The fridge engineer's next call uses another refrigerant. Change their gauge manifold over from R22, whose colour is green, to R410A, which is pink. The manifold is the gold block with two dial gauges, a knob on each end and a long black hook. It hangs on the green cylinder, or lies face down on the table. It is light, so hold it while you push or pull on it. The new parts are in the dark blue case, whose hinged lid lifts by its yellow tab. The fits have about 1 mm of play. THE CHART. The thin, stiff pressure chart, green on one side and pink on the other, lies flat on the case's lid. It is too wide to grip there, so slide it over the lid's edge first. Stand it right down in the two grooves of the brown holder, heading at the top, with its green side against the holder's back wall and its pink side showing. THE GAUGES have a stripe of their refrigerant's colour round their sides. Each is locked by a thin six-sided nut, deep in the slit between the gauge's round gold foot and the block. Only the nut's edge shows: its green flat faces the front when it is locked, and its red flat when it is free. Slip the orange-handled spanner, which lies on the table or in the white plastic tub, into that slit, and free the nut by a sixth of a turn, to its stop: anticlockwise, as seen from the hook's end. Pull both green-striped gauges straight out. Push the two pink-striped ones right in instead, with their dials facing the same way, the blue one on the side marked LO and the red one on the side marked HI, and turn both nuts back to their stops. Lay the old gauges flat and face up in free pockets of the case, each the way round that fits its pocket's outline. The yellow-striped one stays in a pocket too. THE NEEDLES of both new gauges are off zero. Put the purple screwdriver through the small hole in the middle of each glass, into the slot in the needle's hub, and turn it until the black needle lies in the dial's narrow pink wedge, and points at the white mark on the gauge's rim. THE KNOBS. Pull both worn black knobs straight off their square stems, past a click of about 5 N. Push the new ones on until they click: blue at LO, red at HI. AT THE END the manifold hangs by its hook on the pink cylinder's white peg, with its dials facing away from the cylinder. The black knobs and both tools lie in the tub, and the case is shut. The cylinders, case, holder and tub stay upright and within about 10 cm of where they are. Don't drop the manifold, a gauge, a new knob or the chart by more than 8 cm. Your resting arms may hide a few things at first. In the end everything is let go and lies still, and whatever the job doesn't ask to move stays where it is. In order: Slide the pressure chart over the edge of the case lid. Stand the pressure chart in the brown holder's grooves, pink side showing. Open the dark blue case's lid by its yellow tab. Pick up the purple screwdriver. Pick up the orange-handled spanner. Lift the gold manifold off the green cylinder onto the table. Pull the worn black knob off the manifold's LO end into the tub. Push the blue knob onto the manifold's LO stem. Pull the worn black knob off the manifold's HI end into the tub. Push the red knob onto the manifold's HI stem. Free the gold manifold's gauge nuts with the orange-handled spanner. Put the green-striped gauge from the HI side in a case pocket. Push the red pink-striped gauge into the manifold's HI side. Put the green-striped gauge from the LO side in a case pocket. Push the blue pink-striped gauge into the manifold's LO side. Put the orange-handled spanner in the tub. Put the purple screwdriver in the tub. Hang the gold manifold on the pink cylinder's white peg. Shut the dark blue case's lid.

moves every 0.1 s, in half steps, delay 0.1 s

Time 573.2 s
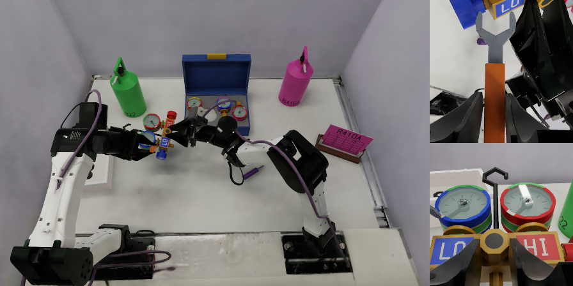C559 R460686377402487514515490598022 L452673354541580544523444580016

L499516524
L499520528
L501520524
L501522520
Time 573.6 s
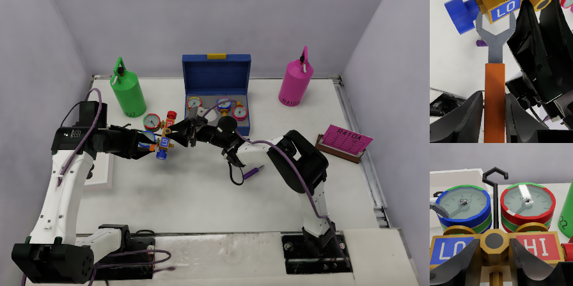C559 R460686377402487514515490598022 L451674355541579545525443578016

L499524516
L501524516
L503524514
L507520514
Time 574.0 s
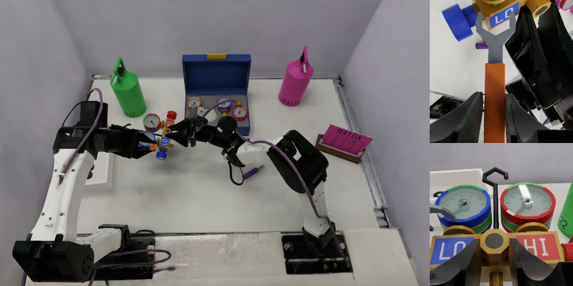C559 R460686377402487514515490598022 L451675356541579545525443578016

L509520513
L509524513
L507528514496500500490
L505526512
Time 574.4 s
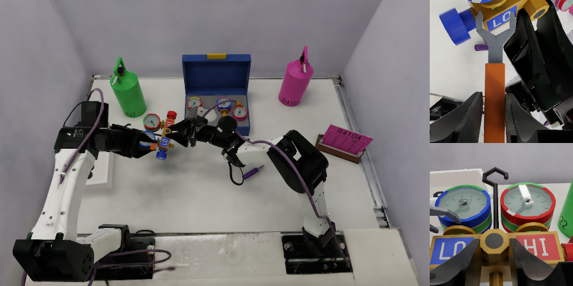C559 R460686377402487514515490598022 L452676357541579546525442578016

L505522512
L506518508
L506516508
L504516506
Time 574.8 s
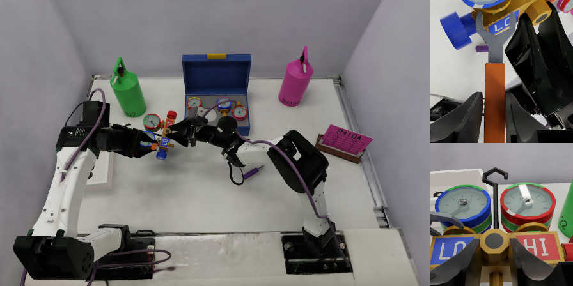C559 R460686377402487514515490598022 L452677358541579545525443578016

L504516506
L504514506
L502510506
L502504504
